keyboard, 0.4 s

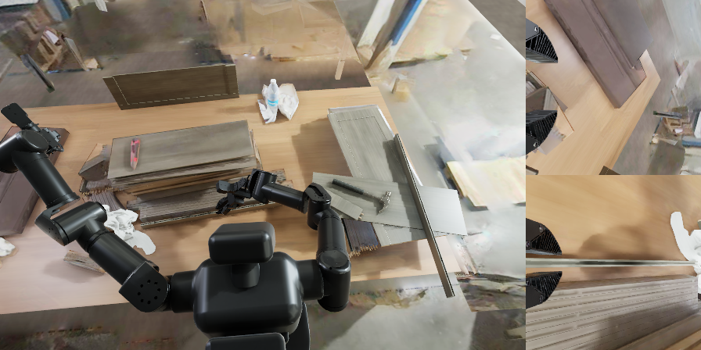R -236 1234 617, -66 74 -12, -18 0 98, 19. L -832 804 690, -59 64 49, 64 0 77, 55. Camera 1289, -2 83 55, 100 2 0

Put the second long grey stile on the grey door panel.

R> d1 f6
